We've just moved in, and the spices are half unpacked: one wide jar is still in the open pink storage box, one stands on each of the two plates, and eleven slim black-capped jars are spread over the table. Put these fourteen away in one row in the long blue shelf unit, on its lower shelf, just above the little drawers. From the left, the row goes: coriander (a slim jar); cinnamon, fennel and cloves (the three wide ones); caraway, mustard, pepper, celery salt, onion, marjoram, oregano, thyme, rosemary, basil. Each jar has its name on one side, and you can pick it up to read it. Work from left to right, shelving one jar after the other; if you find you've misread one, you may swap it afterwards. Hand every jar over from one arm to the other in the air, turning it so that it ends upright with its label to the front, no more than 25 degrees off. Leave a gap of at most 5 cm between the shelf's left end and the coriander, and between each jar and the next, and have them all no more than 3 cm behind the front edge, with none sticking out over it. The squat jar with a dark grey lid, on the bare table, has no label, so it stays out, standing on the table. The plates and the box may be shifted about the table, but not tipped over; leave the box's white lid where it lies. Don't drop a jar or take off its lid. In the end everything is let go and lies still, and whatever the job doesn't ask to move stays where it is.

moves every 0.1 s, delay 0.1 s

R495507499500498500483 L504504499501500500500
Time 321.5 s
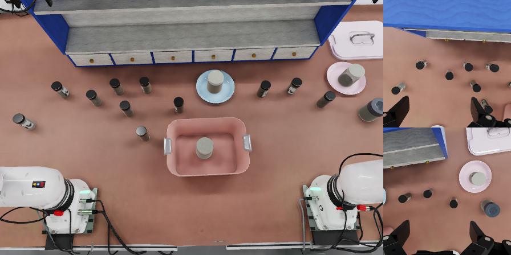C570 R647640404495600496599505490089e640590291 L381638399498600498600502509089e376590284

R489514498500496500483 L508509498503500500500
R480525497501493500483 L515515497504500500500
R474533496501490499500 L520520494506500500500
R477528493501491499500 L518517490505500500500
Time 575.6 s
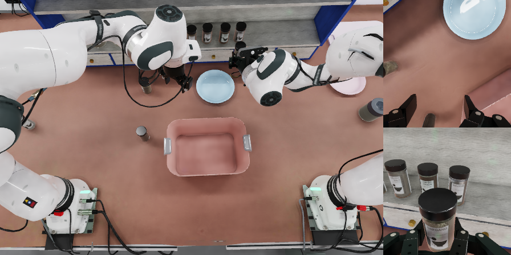C570 R550716421483547587598498521044e622601315 L482706370499600497584500446072e397598299

R541491514501500503490 L477507481503517498500
R540492516 L475507481503518498500
R539492519501500502490 L474507480503519498500
R532493517 L475507482503516498500
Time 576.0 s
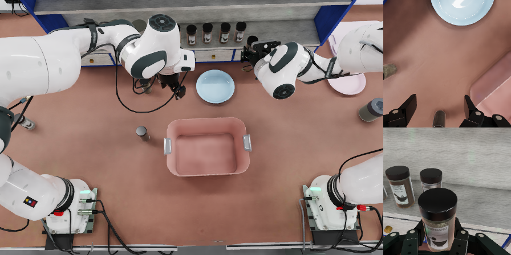C570 R564716428485547587598498518044e626600315 L476710365499600497570499429072e394595294

R522494525 L473508480503518498500
R513495533501498503490 L471509478503521499500
R502497538501498503490 L469510476503524499500
R494504542500498503490e510520533 L468510475503525498500
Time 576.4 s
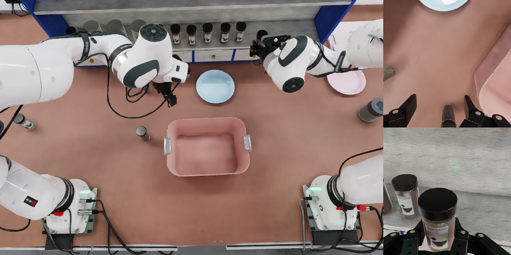C570 R572713436487545588599497516044e628601317 L470713359498600497553498415072e392593289

R488510541499497503490e510524538 L467510474503525498500
R486514540499496502490 L466510475503525498500
R488516532498496502490 L465510475504525498500
R489517524499496501490 L466511475504525498500
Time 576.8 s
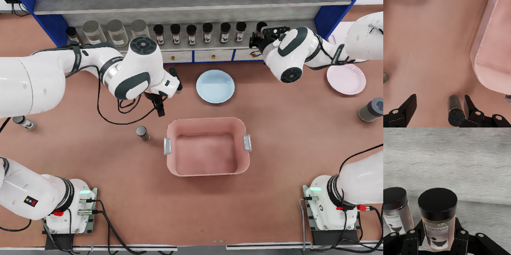C570 R571715446487545588599499515044e630605324 L463717351498600496528497404072e388591282

R490514515499496501490 L466512475504526498500
R491512509500496501490 L466513475504526498500
R492508506500496500490 L467516475504526498500
R492506505501496500490 L469517475504525498500
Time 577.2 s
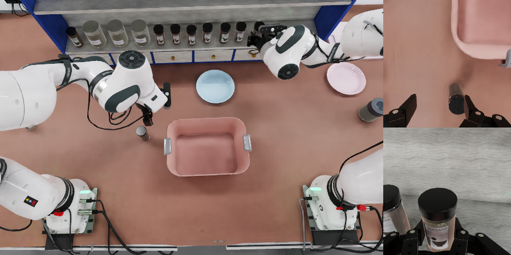C570 R570719448487546588599500515044e630608328 L455722345498600497501497400072e386590277

R493504505501496500490 L477511481503518498500
R493504505501496500490 L480512483503515497500
R493504506501496500490 L484512486503513497500
R493504506501496500490 L485513487503512497500
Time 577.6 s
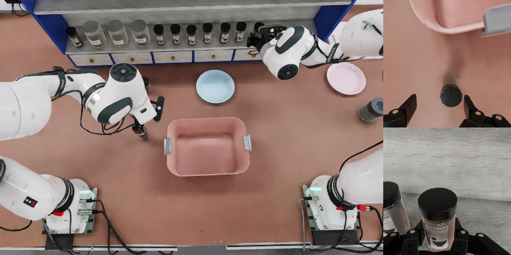C570 R570719448487547587599500515044e630609329 L449727339498600497482497402072e384590273

R493504506501496500490 L486512488503510498500
R493504506501496500490 L489511491503507498500
R493504506502496500490 L492509494503505498500
R494504505501497501490e507507509 L495508496503504498500
